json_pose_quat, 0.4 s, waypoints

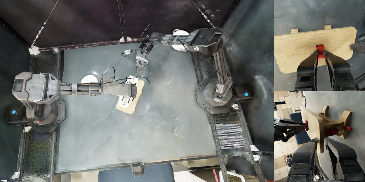R 118 -46 101, -83 42 -37, 33 -17 -93, 14. L 31 -3 118, 23 -2 -97, 86 -46 21, 10. Camera -222 -22 923, 31 -2 -95, -10 -99 -2
{"right": {"position": [0.118, -0.046, 0.101], "rotation": [0.477, -0.707, -0.433, 0.293], "gripper": 0.014}, "left": {"position": [0.031, -0.003, 0.118], "rotation": [0.067, 0.850, 0.514, 0.096], "gripper": 0.010}}

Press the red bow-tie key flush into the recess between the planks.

{"right": {"rotation": [0.477, -0.706, -0.434, 0.293], "gripper": 0.000}, "left": {"position": [0.030, 0.001, 0.119], "rotation": [0.065, 0.849, 0.516, 0.095], "gripper": 0.000}}
